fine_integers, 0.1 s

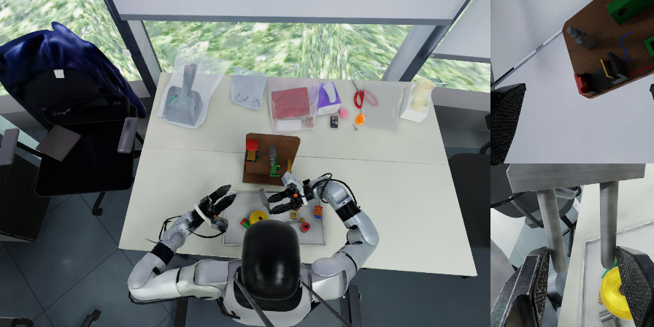R 219 -13 163, -32 91 -25, 83 14 -54, 45. L 247 113 207, 59 -78 21, 59 24 -77, 84. Camera -33 51 1038, 41 2 -91, 4 -100 -1
21922,-1332,16260,-14634,-11252,-4468,4480,24694,11274,20728,115,15343,-15028,8400

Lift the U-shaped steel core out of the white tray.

21924,-1333,16256,-14614,-11257,-4464,3026,24152,9339,20984,3926,16244,-14492,8400
